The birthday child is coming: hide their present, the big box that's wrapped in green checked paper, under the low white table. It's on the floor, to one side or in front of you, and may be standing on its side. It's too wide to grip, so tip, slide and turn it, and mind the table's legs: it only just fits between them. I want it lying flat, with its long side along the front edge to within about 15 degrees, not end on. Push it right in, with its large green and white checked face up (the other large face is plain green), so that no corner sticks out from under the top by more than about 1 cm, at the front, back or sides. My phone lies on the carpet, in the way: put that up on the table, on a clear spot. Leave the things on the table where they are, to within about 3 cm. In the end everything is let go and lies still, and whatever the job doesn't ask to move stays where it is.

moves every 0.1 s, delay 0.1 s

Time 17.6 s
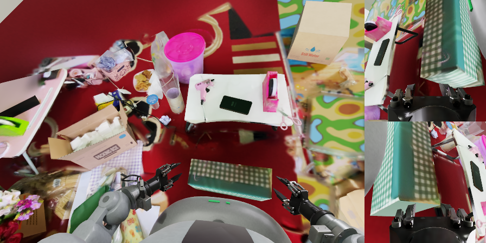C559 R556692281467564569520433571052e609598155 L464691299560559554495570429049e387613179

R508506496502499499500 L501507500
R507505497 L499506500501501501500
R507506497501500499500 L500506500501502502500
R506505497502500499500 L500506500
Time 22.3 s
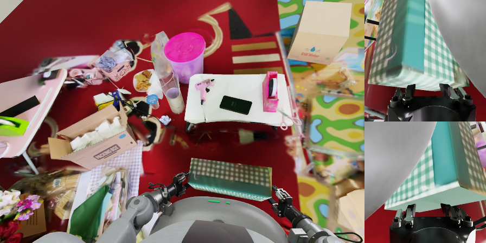C559 R554721280469562572517429569052e597617159 L472721297558562553489570430049e397627186

R492484508494498503500 L503486507494500500500
R493481516490499504500 L504484514490500501500
R493479520486499504500 L504481518486500502500
R494476524486498504500 L505480521485500502500
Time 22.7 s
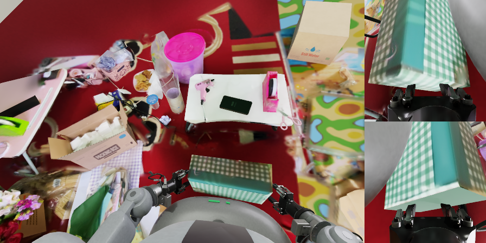C559 R554718282467572561519442579052e601616162 L472718298555571543488558420049e396628190

R494479523486498505500 L505482521485500502500
R494484522485498505500 L505486519484500502500
R494487521485499505500 L505489518484500502500
R494492519484499505500 L505493518484500502500
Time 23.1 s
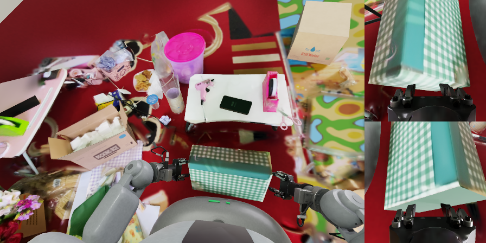C559 R555713289462583541521464591052e605621176 L473713305551582524486536408049e397635206

R494496518483499505500 L504497516483500502500
R493500519484499505500 L504501517483500502500
R492503517484500505500 L503504516483500502500e502501559
R492502510490500503500 L503503510489499501500e493494540
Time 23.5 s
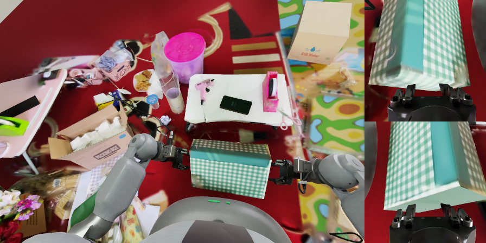C559 R556712296458589519522489597052e606628194 L474712312547588502485511402049e401640227

R491502509492499503500 L501505507492499501500
R492504506490499504500 L503506504490500501500
R493503512492500504500 L504503509491499501500e498492535
R493503508493500503500e503497527 L504503507492499500500e493488533
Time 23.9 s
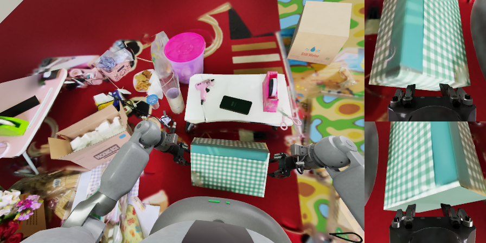C559 R556714300456589507522503598052e604630207 L474714315545589490485497401049e401639241

R490501504496500503500e507493518 L501503503495500500500
R493501502496499502500 L504502502495500499500
R494503503495499502500 L505501502494500499500e498492521
R494502507495500503500 L505502506494499500500e496489525
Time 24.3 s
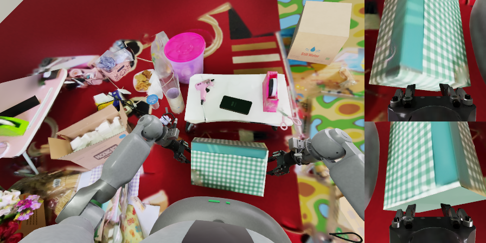C559 R556716301454589500522511597052e606629215 L474716316544588483485488402049e399635250

R491501506495500503500e502494521 L502502504495499501500
R491499504497500502500e505493515 L502501502
R494498501 L505498500e499497505
R495498499 L506497499e498498503
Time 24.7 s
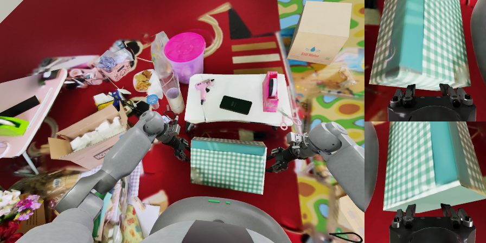C559 R555717303453588495522517596052e606628221 L473718318542588479486483402049e399633257

R494497501 L505496500
R494497501 L505496500
R493497501 L505497500
R493497501 L505497500
R494497501 L505496500
R494497501 L505496501
R493497501 L505497500
R493497501 L505497500
R493497501 L505497500
R493497501 L505497500
R494506506 L506506506
R495515512 L507515511
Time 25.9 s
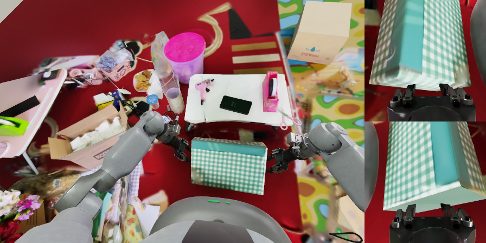C559 R556718303453588495522517596052e606628222 L473718318542588479486483402049e399632258

R496517520 L507517519
R497519523e490500529 L510516523e515494527
R496520522e489498531 L510517524e516492529
R496521519 L508517522
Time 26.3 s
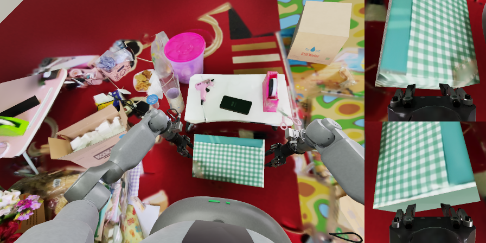C559 R558725312453588496522516596052e602628230 L475726326542588479486484402049e405632265

R494520516 L508517518
R493517516 L507516516
R493513513 L506513512
R493512511 L506510510e512495514
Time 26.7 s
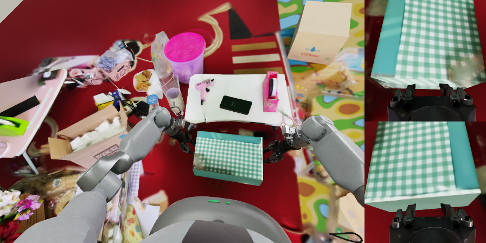C559 R559732318453588495522517596052e597629239 L476733333542588478486483403048e412631273

R500506504 L498506506e501494508
R507501498 L489501502
R507497483503506500486e523497470 L484498488502493499488
R507496469504513498486e533499443 L482497475504487501488
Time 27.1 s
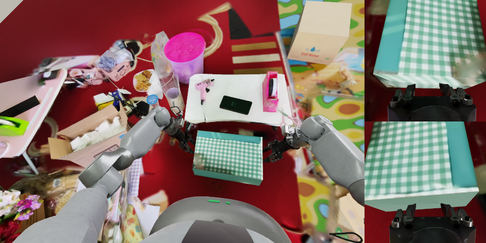C559 R559734319452588497523516596049e596629240 L475735334544587480487484402047e412630274

R507498470502507497490 L488498477503491501492
R503493477503507498484 L497492480504492499484
R500490476505512498486 L492492478506487500486
R501495466503511498491 L487497470504488501490
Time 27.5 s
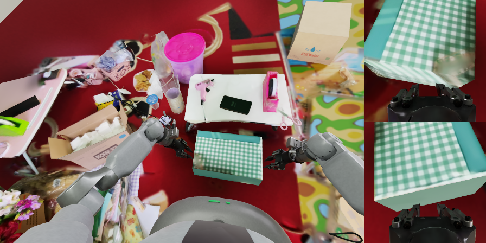C559 R560734308455589508539511592030e604628221 L470734325546589492503489401030e398631258

R501493470504511498484 L492493471504489500484
R501491472505513498486 L490491473506487500486
R501493469504511498491 L489494473504488501491
R495492471504511497486 L495494470504487501486
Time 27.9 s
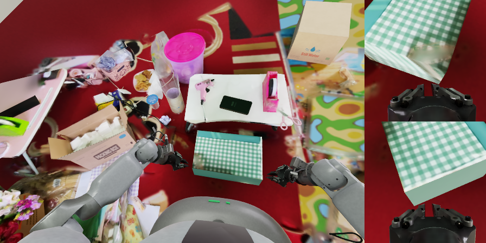C559 R560733294460589521555505584013e608626199 L466733311545589505521495402013e387630238

R491491472505515497488 L498492472506484501488
R490493480503509499495 L499496476502491500494
R480494496500505500500 L515496490501494500500
R471494509501508500500 L524496500501491501500
